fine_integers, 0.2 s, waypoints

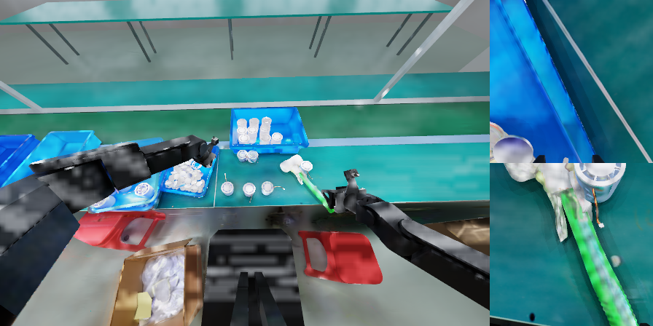R 380 -298 183, 63 12 -77, 17 -98 -1, 57. L 552 210 99, 3 -3 -100, -53 -85 1, 21. Base. Camera 215 24 692, 50 1 -87, -1 -100 -1
38016,-29844,18334,-28818,-2492,-10474,5746,55225,21045,9917,29991,-8538,533,2142,0,0,0

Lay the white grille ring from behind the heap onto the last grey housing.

38021,-29850,18334,-28833,-2498,-10479,5836,56194,23562,9088,30011,-8626,416,2242,0,0,2
